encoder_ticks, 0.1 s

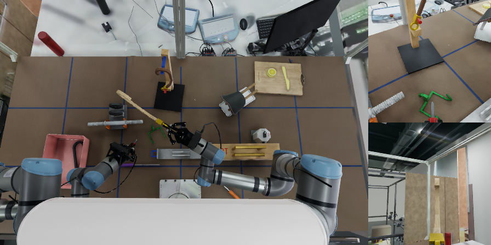R joints 16 -55 94 9 69 7, 382 63 408, 50 85 14, 86 -50 0, 7. L joints -5 -75 -145 -121 -58 -49, 298 249 297, 57 -35 -74, -52 -85 0, 12. Camera 146 -32 1460, 23 0 -97, -1 -100 0
2226,1419,3122,2149,2838,2131,7,1996,1192,398,670,1390,1491,12

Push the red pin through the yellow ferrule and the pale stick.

2226,1419,3122,2149,2838,2131,0,1986,933,292,1030,1386,1492,0
